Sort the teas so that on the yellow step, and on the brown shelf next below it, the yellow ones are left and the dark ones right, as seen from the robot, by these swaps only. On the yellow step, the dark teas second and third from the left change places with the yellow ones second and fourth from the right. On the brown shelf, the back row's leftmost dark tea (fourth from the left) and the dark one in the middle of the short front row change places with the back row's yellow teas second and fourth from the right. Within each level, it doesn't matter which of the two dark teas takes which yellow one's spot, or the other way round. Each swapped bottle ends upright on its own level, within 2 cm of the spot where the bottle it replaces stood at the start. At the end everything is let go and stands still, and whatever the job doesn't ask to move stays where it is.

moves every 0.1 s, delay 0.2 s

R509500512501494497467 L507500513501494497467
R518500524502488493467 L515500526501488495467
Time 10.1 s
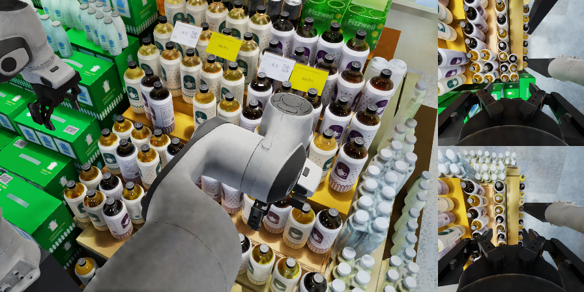C549 R531680356497600498455497411083e478592255 L397676427502600501453502412083e342592323

R516501522501492494470 L513501522500491496472
R515502520501492495480 L513502521500491496481
R518499522502488493489 L515499523502487494491
R523500530503486491500 L518500532502485493500
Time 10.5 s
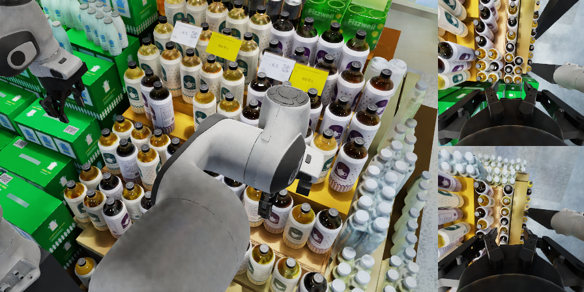C549 R536681364504600500466502406054e481590260 L401677435507600502465505406052e345590329

R522504531502486491500 L519504533501485494500
R523502530502486491500 L520502532502485494500
R522501528502486492500 L519501529502485494500
R522502529502486492500 L519502530501485494500
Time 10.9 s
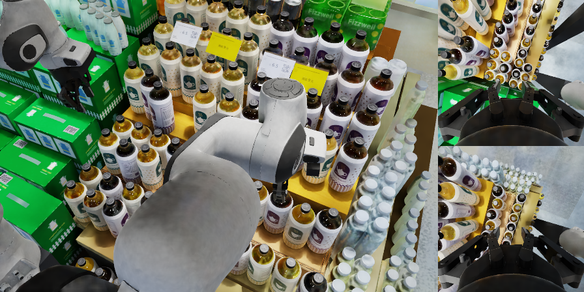C549 R545681376517598507488509401052e485587268 L408677448515598509488510401052e350587337

R522503529503486492500 L518504531501485493500
R522503529503486491500 L518504532501485493500
R523503529503486491500 L518504531502485493500
R523503530502486491500 L519504531502485494500
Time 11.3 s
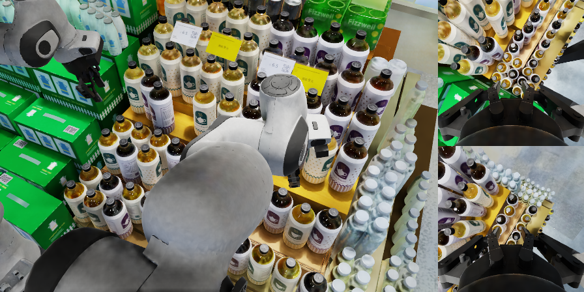C549 R555682389527595517513514402052e490585278 L416678462523596516515513402052e355585348

R523504530502486492500 L520505531502485494500
R523504530503486492500 L519506531501485494500
R523505529503486491500 L518506531501485493500
R523506528503486491500 L518507531502485493500
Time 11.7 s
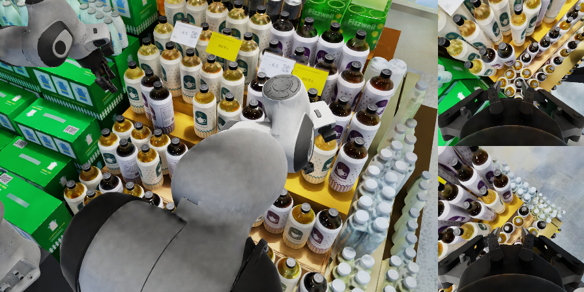C549 R564683402534590527535514407052e496585288 L423680475527593524537513408052e360585358

R522506529502486491500 L518508531502485494500
R522505529503486491500 L518509529502485494500
R521506527503487492500 L516508527502486494500
R513504516502492495500 L509505517501492496500
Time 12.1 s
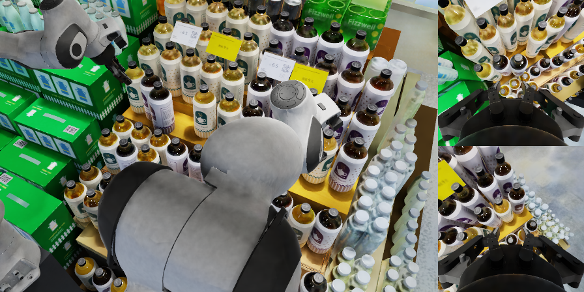C549 R572685414538584538555512417052e501586297 L430684487530590533558510419052e365586367

R511503512501491495500 L507504513501491497500
R509501513501488493500 L507503514501487495500
R509504511502492495500 L506505511501491497500
R509506509502492494500 L506507509501491496500
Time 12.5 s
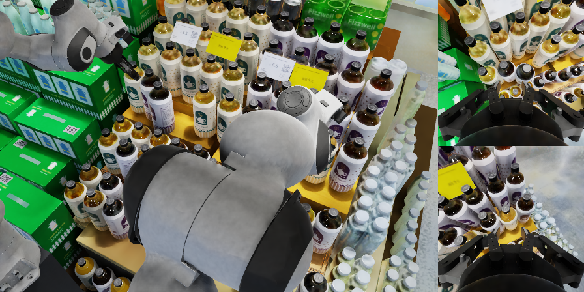C549 R575686419539580545566509425052e505588302 L432684492530587539569508428052e367588373

R506501510502489493500 L505502510501488495500
R505501507502492495500 L505502508502492497500
R506504505501493496500 L504505505501493497500
R504502507501492496500 L503502507501492496500
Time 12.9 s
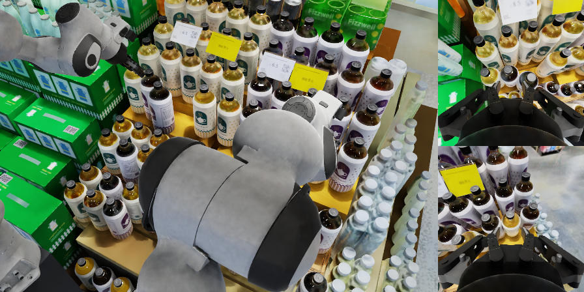C549 R578687422539576552576505435052e508589306 L435687496529585544579505439052e369589376

R505502507502492496500 L503503507501492497500
R506504506502494496500 L504504505501493498500
R503502506502494496500 L504503506501493498500
R504502507501494496500 L503503506501493497500
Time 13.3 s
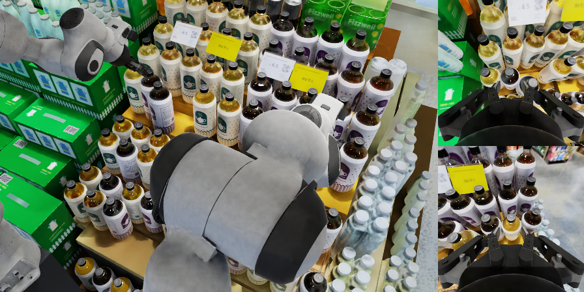C549 R580688424538572558583502444052e510590309 L436688498528583548585502448052e370590378

R504502505501496498500 L502503505501496498500
R502502502 L501502503
hold
hold
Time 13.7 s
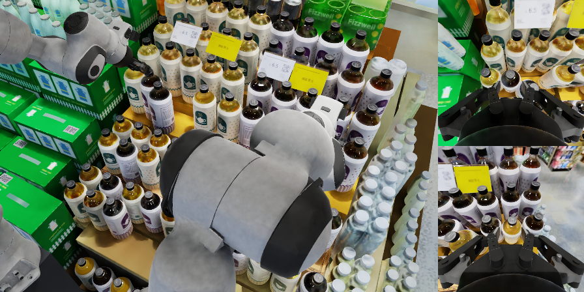C549 R581689426537571560585501447052e512591310 L436688499528582550588500452052e371590380

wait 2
R505503506 L503504506
R510507512 L506509512
R517515521 L510518520
R519521525 L511523524
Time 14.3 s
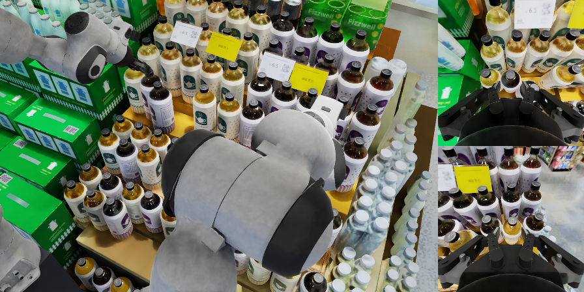C549 R583690429537571560585500447052e515594314 L438691502527582550588500452052e373593384

R516519523 L509521521
R510514514 L506514513
R506510507500501499500 L503509506
R502506503500501500460 L501504502500499500460
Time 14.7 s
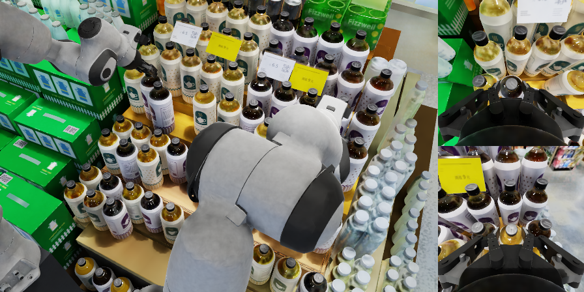C549 R588697436537571560585500447052e519598321 L441698509527582550588500452052e376596391

R500503504500501500460 L501502502500499500460
R502499501500500500460 L501499500500500500460
R502499500500500500461 L500500500500500500462
R500498500500500500470 L499499500500500500472
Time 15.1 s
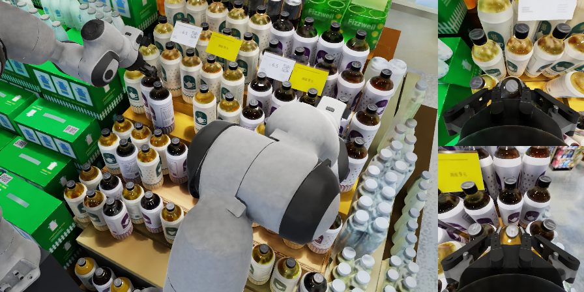C549 R589698436538571560585500447030e519599323 L441699510527582550588500453028e377597392

R499496500500500500471 L499497500500500500472
R491482489500500500472 L490487492500500500472
R484468479500500500472 L481477484500499500490
R485467480 L479474481
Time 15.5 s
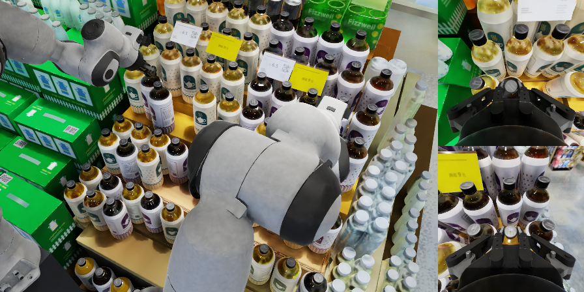C549 R588698435537571559585500447029e518598320 L441699509527582550588500453028e376596390

R494478490 L485478486
R499494500 L492487492501499499490
R500495501 L494490495
R500489499 L495487495
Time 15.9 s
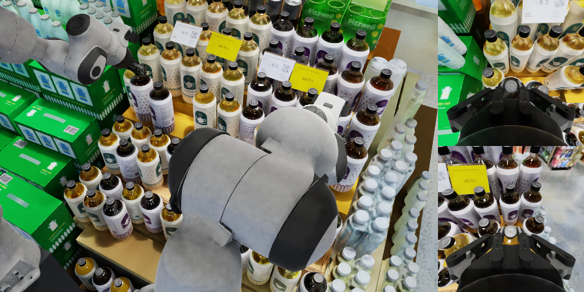C549 R583691429537572559585500447029e514593312 L433693502526583550589500454028e372592383

R500488499 L495487496
R499491499 L496490497
R500491500 L496490497
R500490499 L496489497
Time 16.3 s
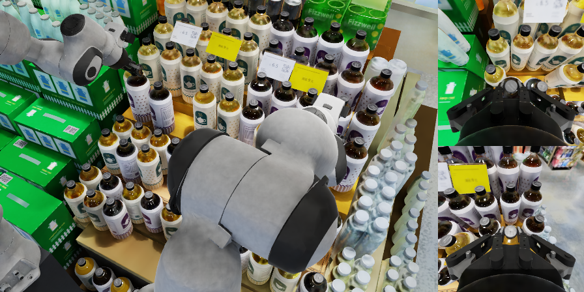C549 R582690428537572559585500447029e514592312 L431691500525583550589500455028e370590380

R501490499 L496489497501499499490
R501492500 L499491499
R501493502 L501493500
R502493502 L501494501
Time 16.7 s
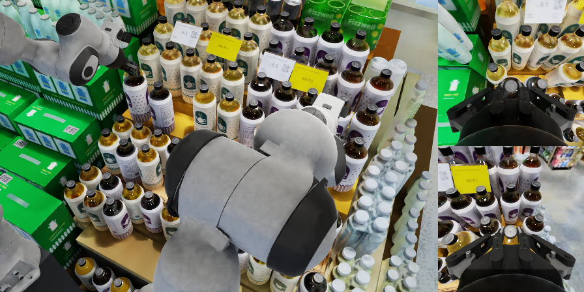C549 R582689427537572559585500447029e513592311 L430689499525583550589500455028e369589378

R502493502 L501494501
R501494502 L501494501
R500497501 L501493501
L501494501
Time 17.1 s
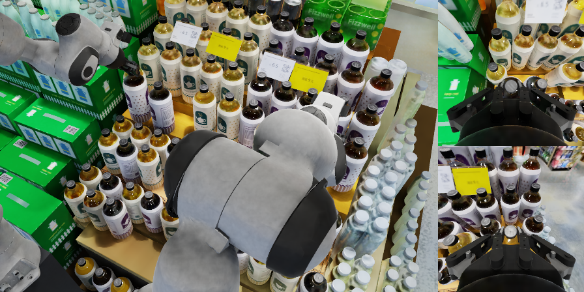C549 R582687428537571560585500447029e513592310 L430689499525582551589500455028e369589378

L501497501
hold
hold
hold
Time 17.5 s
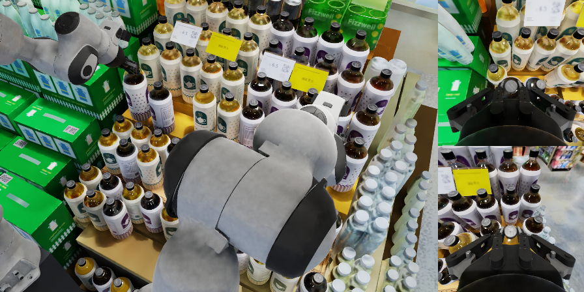C549 R582687428537571560585500447029e512591309 L430688499526582551589500455028e368589375

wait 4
R491493493500499500490 L493488494
R481487486500498500490 L485476488500499500490
R480487484 L484476486
R482491486499498500490 L483477486500499501490
R484493491 L484480489500498501490
R482491490500498501490 L481474488
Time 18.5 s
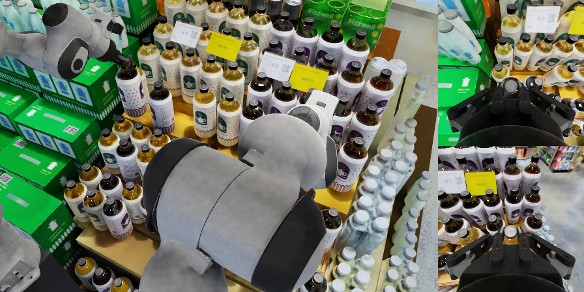C549 R575682423537571560586499449029e506588303 L425679495525582552590500456028e364586367

R478490490500497501490 L478470487500498501490
R477492491500496501490 L479472488499498500490
R479493493500496501490 L481477490499497500490
R476493494500496501490 L479476491500497500490
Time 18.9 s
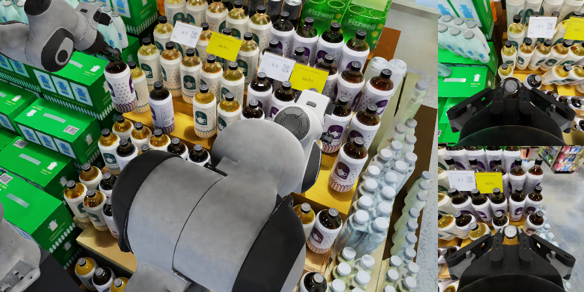C549 R566679420534571562588500452029e500586297 L417668490523582553592500460028e359585357

R472492495500496500490 L477475490500497501490
R466492497500495500490 L475474490500497501490
R477496497500496500490 L483483493
R479498500500496500490 L482485494500497500490
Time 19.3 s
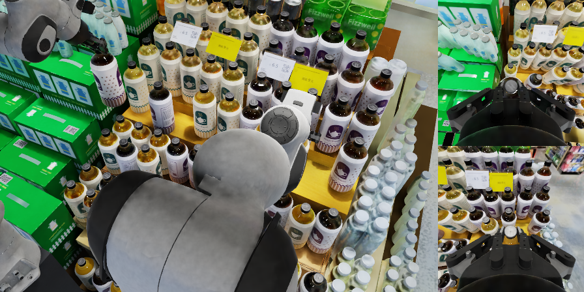C549 R553675418529571564591500459029e497585290 L408656486520582554593500464028e354585347

R474498505500495500490 L478487494499496500490
R463496507500493500490 L469480492500495500490
R462497509500493500490 L471482492500495501490
R468499510500493500490 L477491493500496501490
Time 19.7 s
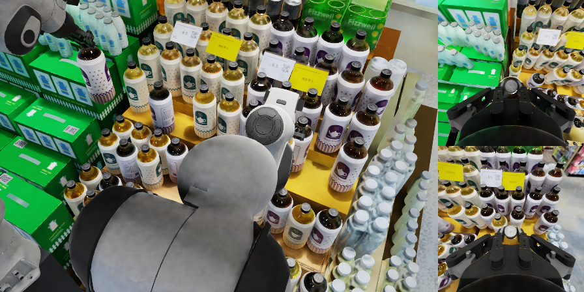C549 R543674419525571566594500465029e495585287 L400650484518582554595499469028e352586341

R470501513500493500490 L480496496500496501490
R469501517500493500490 L482496497500497500490
R471501519500494500490 L483496497500497500490
R472502522500494500490 L486500497500497500490
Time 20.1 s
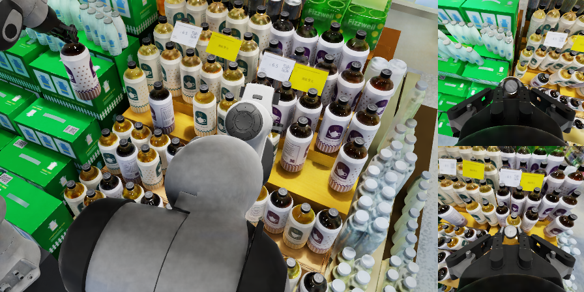C549 R529674423518571568597500475029e495585286 L391647482515582556597500475028e351587336

R471501523501494501490 L487500498
R472501523501494501490 L487500498500498501490
R473501522500494500490 L491500498
R473502522500494499490 L495500499
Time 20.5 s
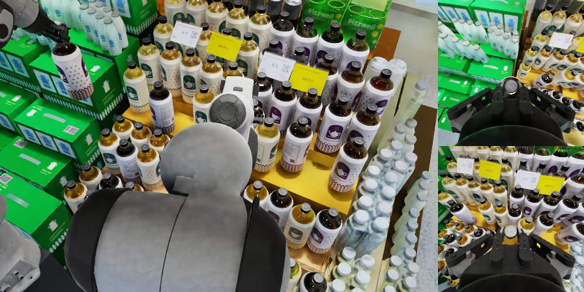C549 R515675433510571570599500485029e495585293 L385647482513582556598500478028e350588333

R472502522500494500490 L498500499
R471502521500494500490
R471502521500494500490
R472501520500495500490
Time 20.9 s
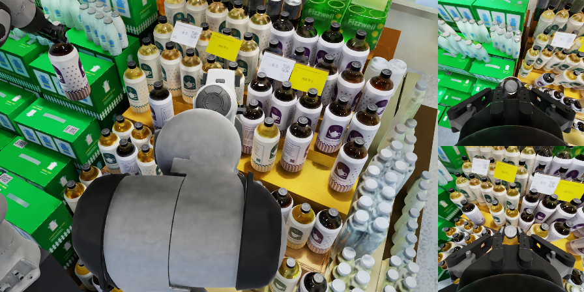C549 R504675440505571571600500493029e495586298 L385647481512582556598500478028e350588333

R471502520500495500490
R469502520500495500490
R470502519500495500490
R469502518500495500490
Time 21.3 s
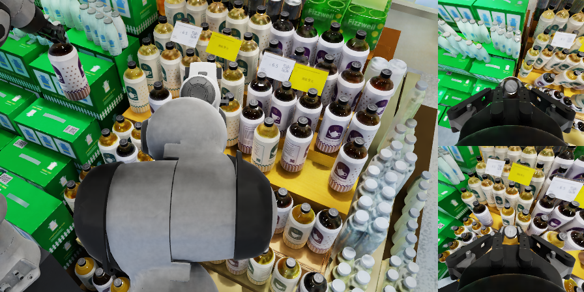C549 R492676447500571571600500501029e493587305 L384647481512582556598500478028e350588332

R469502517500494500490
R468502517500494500490
R468502515500495500490
R468502513499495500490
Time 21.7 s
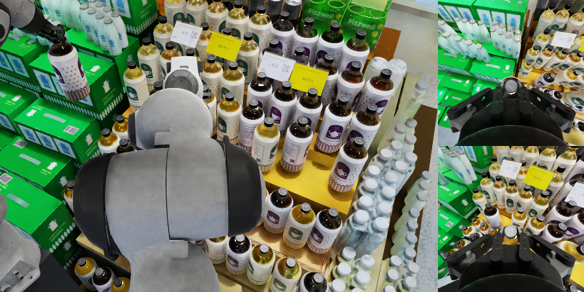C549 R478677454493571571600500509029e491589311 L384647481512582556598500478028e350588332

R468503512500495500490
R467503512500495500490
R466502512500495500490
R466502510500495500490
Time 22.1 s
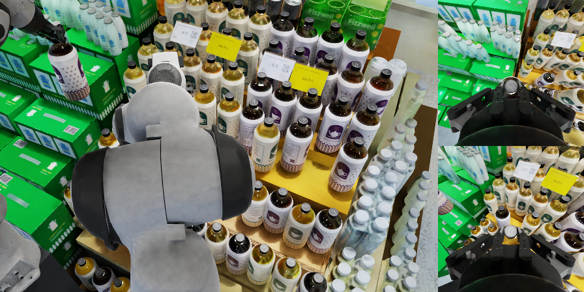C549 R462677458488571570598500518029e488591316 L384647481512582556598500478028e350588332

R467501511500495500490
R467503511500496500490
R467504512499496500490
R466503514500496500490
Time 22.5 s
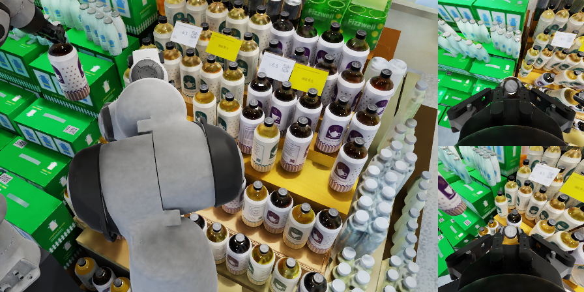C549 R448678462483571568597500525029e485594321 L384647481512582556598500478028e350588332

R469501517500496500490
R470502518500496500490
R472504522500497500490
R474504525500497500490
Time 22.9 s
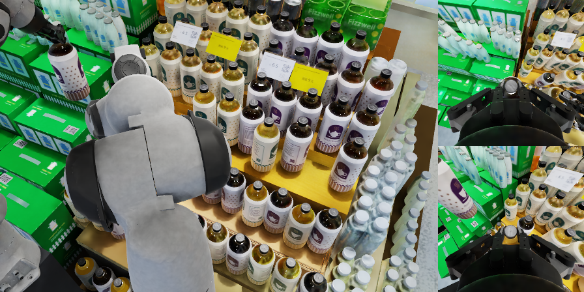C549 R435679468478571567595500531029e481598328 L384647481512582556598500478028e350588332

R476504528
R482505531
R486506534
R491508535
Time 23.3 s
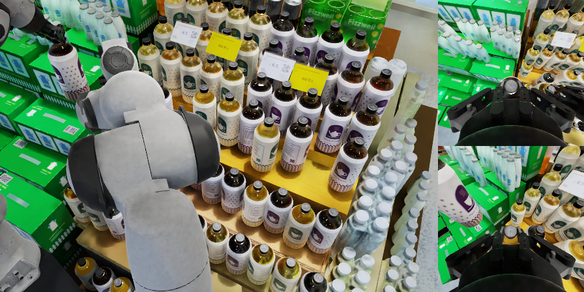C549 R426680476476571567594501533029e478605336 L384647481512582556598500478028e350588332

R501512535
R509513534500502499490
R514514533500503499490
R517514531500503499490
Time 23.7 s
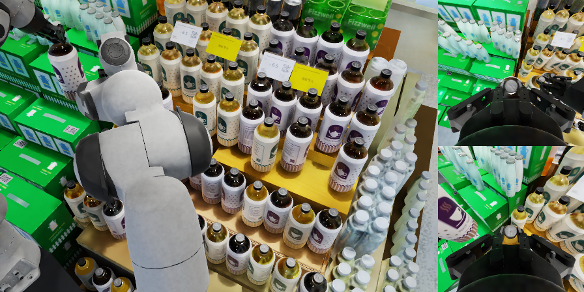C549 R425684490477571567595500531029e475615345 L384647481512582556598500478028e350588332

R518515528500503500490
R522515526500504500490
R521515523500503500490
R516513518500502500490
